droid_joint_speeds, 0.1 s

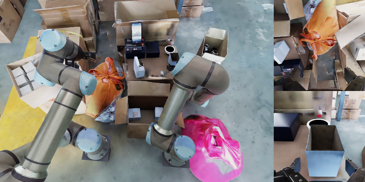R joints 67 -55 129 -216 -64 162, 652 -254 390, 83 12 -54, 15 -99 0, 88. L joints 72 -127 113 -105 -82 -16, 374 307 732, 49 0 -87, 0 100 -1, 88. Camera -178 -3 1403, 49 2 -87, 7 -100 1

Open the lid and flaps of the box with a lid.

[-0.22, -0.58, 0.57, 0.09, 0.17, -0.16, 0.00, 0.00, 0.00, 0.00, 0.00, 0.00, 0.00, 0.00]
